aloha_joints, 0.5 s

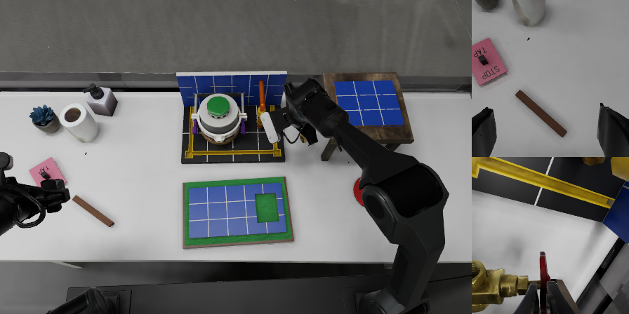R joints 24 115 -90 -20 52 -76, 447 -163 112, 37 -11 -92, 88 35 31, 5. L joints 28 49 -53 -17 65 25, 209 358 282, 59 8 -80, 12 -99 -1, 69. Camera 3 5 849, 42 -1 -91, -2 -100 0
[0.483, 0.857, -0.923, -0.292, 1.133, 0.443, 0.71, 0.410, 2.012, -1.579, -0.343, 0.909, -1.322, 0.05]

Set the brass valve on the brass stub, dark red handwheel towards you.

[0.483, 0.857, -0.923, -0.292, 1.133, 0.443, 0.72, 0.435, 1.857, -1.546, -0.383, 0.798, -1.420, 0.00]
